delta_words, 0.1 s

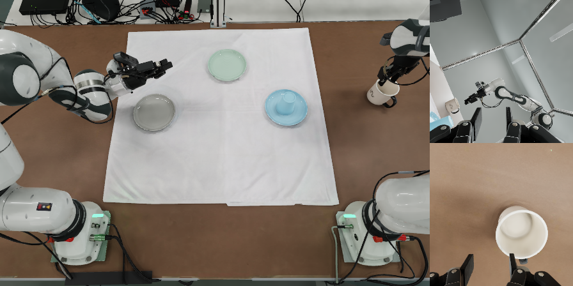R 668 864 610, 4 100 -8, 97 -2 26, 51. L -192 762 627, 92 -34 17, -25 -88 -41, 36. Camera 1018, -2 93 38, 100 2 0

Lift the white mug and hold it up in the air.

R right 8 down 22 away 7 tipnear 1 ccw 2 tipleft 1 close 1 L right 0 tipaway 0 open 1
